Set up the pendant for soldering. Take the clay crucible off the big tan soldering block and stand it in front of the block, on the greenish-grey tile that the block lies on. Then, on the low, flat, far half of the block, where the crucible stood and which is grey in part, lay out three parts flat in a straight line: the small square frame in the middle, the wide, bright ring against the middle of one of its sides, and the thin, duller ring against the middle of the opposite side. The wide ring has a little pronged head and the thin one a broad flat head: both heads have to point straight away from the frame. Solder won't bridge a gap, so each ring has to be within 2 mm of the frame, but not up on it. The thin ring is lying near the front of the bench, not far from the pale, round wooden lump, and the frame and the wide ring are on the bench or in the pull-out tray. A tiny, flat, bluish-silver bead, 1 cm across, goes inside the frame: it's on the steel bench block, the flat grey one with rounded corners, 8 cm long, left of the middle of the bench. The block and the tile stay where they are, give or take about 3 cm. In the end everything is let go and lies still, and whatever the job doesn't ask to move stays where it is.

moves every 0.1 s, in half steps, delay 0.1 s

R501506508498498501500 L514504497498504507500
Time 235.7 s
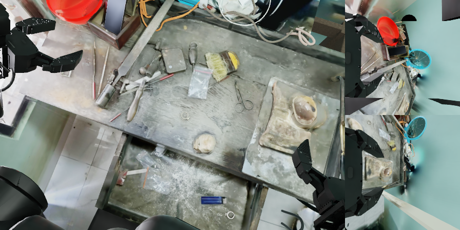C576 R590665275524557579595501470108e569646147 L437670345559558556568500427108e403653231

R501510515 L528508494494510513500
R503512520496496500500 L550512490491516522492
R503514520496496500500 L562516488489520528492
R507516530496494500500 L572518486488524530487
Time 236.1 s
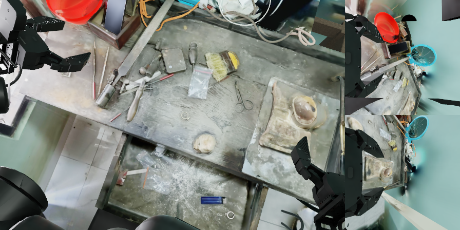C576 R590667277523559578596501472108e572648150 L443672344556567548563504422106e399650236

R504524535492494501500e540506545 L570518487486524531491
R505524541492492501494e545506552 L570516487488524530489
R507522542494492500494 L570516487488524530493
R506524540492492501493 L570518487488524530490
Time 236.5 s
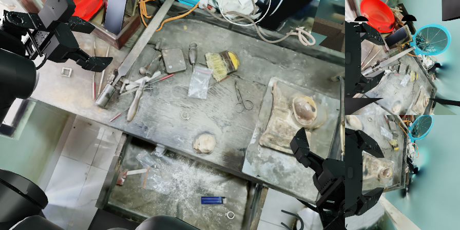C576 R591672284519563576597500476106e578649159 L456676341546583533548508413093e392642253

R507526542492492501500 L569516489488524530492
R506524545492492501500 L568516488488522530490
R505526543492492501500 L567516490488522532492
R505528541492492501500e539488543 L569516491488524532490
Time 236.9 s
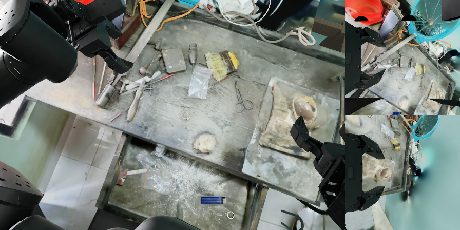C576 R592677292514567573598499481100e584650169 L470680338531593518533507406082e395632276

R508532538492492501500e542482538 L567516492488524532493
R509534535492492501494 L563522496489522534490
R509532535492492501494 L563530487487520535492e617506563
R507532530492492501493 L567544486488516530487e611500552
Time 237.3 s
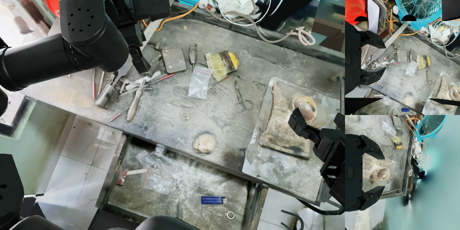C576 R593684299509572569599500487098e590648177 L482683337514599506516504401072e410627293

R507528519494494500500 L560546495493514522490
R504524511496496500500 L536534506498506511493
R503518509496496500500 L527532503498504507489
R503514507 L518530504501500502491e523502504
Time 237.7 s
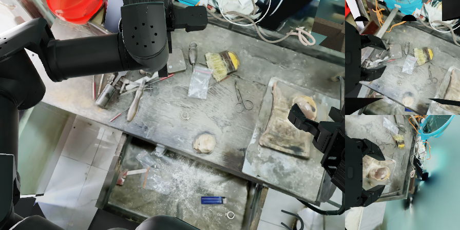C576 R594689302507574566600500491093e593646181 L493691335501600501507501400061e427627300

R505510507 L516528503500500500493e516500503
R501510504498498501500 L514518503
R500508504e513490506 L513516501
R501506504e513490506 L509516501
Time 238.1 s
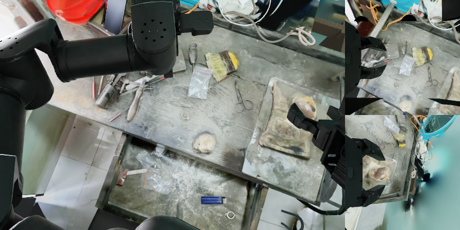C576 R595691303505575566600500492093e594646183 L496696336501600501507501400054e430628300

R501506502497498499500 L506512500
R501506502 L504512500
R501504504 L506510500
R501506502 L506510500
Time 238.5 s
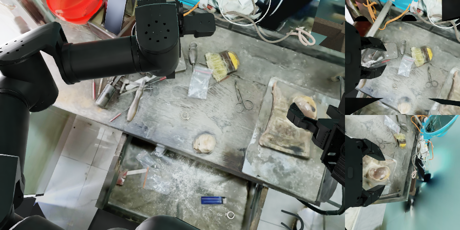C576 R595692304505576565600499493093e596644183 L497698336501600501507501400053e432630300

R501504502 L506510500
L503506501
Le501492504
hold
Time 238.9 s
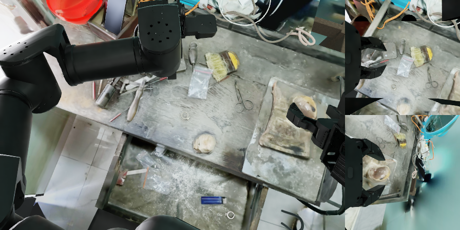C576 R595693304505576565600499493093e596644183 L498700336501600501507501400053e433630299

hold
hold
hold
R501504502498498501500 L501504502500500500491
R501508504 L501506504500500500491
